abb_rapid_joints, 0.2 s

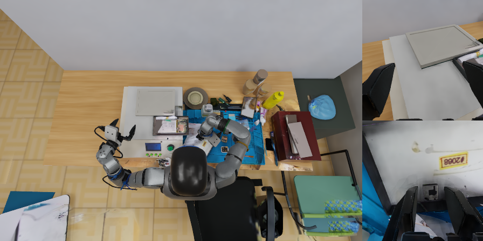R joints -77 -42 73 1 -56 -74 42, 220 -91 17, -3 0 -100, -75 66 3, 33. L joints -2 54 70 -37 -32 83 -63, 233 278 228, 89 -35 -28, -36 -93 3, 82. Camera -11 41 1025, 31 -1 -95, -1 -100 1
T_ROB_R: MoveAbsJ [-77.3,-42.4,73.0,1.0,-55.9,-74.1,41.6], vmax, fine, tool0;
T_ROB_R: g_MoveTo 32.8;
T_ROB_L: MoveAbsJ [-1.7,53.5,70.4,-37.4,-32.2,83.0,-63.4], vmax, fine, tool0;
T_ROB_L: g_MoveTo 81.8;

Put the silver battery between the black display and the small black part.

T_ROB_R: MoveAbsJ [-77.8,-42.8,75.3,0.1,-57.4,-71.5,39.5], vmax, fine, tool0;
T_ROB_R: g_MoveTo 32.5;
